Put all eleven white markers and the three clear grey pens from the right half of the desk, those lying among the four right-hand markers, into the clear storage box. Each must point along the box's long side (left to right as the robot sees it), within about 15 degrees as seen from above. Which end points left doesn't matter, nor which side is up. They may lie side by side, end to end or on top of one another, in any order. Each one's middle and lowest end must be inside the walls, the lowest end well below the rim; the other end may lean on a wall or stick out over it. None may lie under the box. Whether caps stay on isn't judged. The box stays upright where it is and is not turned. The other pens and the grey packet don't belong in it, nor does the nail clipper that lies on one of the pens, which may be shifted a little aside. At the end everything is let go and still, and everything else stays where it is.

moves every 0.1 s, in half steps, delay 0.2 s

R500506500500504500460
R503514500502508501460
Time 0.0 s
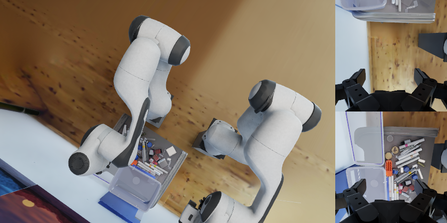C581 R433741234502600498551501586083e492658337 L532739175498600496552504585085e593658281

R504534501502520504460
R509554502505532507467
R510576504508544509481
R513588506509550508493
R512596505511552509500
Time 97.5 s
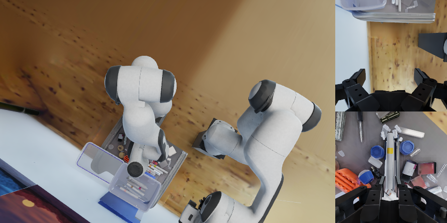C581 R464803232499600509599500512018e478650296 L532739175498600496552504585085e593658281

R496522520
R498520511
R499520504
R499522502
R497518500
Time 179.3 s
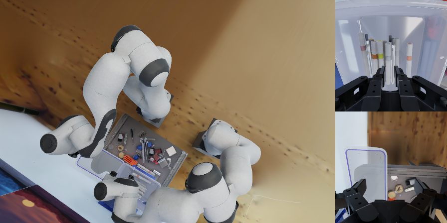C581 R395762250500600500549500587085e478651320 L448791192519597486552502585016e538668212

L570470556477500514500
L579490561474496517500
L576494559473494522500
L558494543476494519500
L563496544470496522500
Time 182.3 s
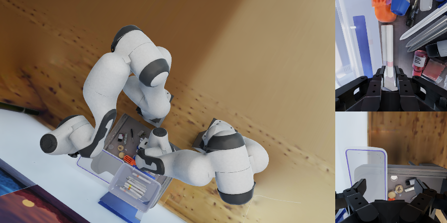C581 R395762250500600500549500587085e478651320 L473802215481580442545559567016e547656232

hold
hold
L501496498
L501494498
L501494498
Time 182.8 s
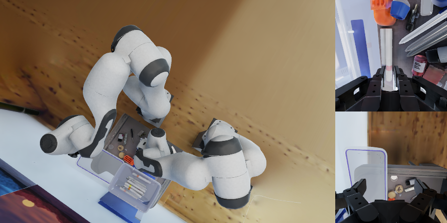C581 R395762250500600500549500587085e478651320 L473804215482580443544558568016e546657230

L501494498
L501494498
L501494498
L501494498
L501494498
L499504492
L496514483
L498514485
L498524485
L496532489
L495536490
L492540493504498498500
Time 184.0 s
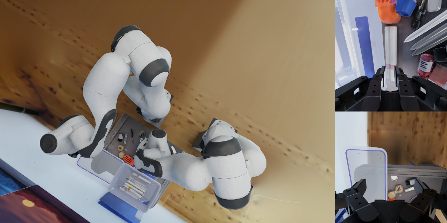C581 R395762250500600500549500587085e478651320 L472803211480578441544561566017e545657229

L493538496507498498500
L493536499507498498500
L493532499507498498500
L493530499
L494526500
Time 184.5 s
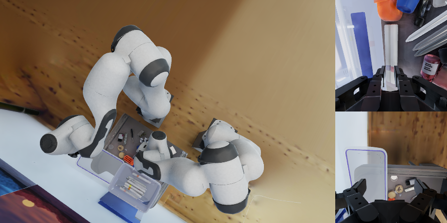C581 R395762250500600500549500587085e478651320 L472806210480578441544561566017e544659225

L496526502
L495524503
L495524503
L495522503
L496522502
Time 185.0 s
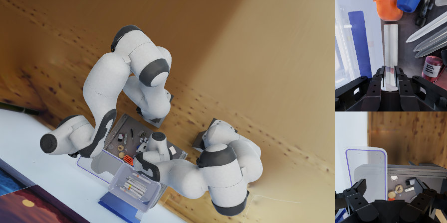C581 R395762250500600500549500587085e478651320 L472807209480579441544561566017e543660223

L497522503
L497522503
L496522505
L496522505
L496520505
L497514503
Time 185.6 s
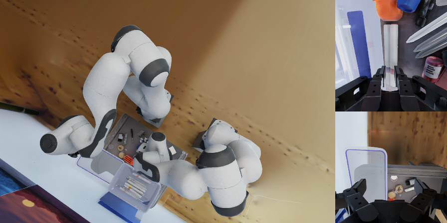C581 R395762250500600500549500587085e478651320 L471808209480579442544560567017e542661222

L499508502
hold
L498496499
L501494498
L501494498
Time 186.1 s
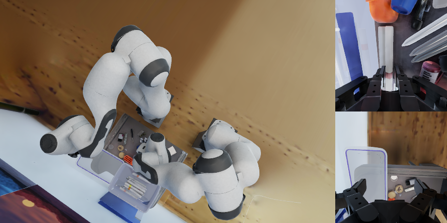C581 R395762250500600500549500587085e478651320 L471811209481580443544558568017e540663219

L501494498
L501494498
L501494498
L501494498
L501494498
L501494498
L501494498497500500484
L501494498497500500484
L501494498497500500485
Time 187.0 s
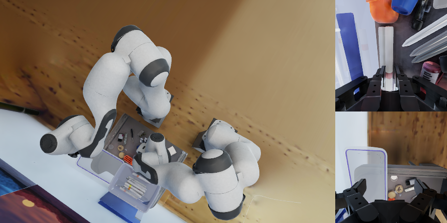C581 R395762250500600500549500587085e478651320 L471811209481580443544559568015e540663219

L502496501498500499488
L503496500498500499488
L503496500500500500488
L503496500
L504496501
L504498501
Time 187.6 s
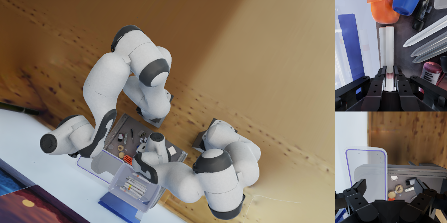C581 R395762250500600500549500587085e478651320 L471810209481580443544559568011e540663220

L506500502
L510494501
L514486496
L524470503
L536456507
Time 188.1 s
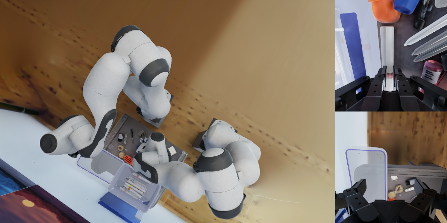C581 R395762250500600500549500587085e478651320 L471810209481579442544560567011e542661222

L535430509507498495490
L533408508512500492490
L515384498522502490490
L499366486526502488490
L494382479522502493490e593476661
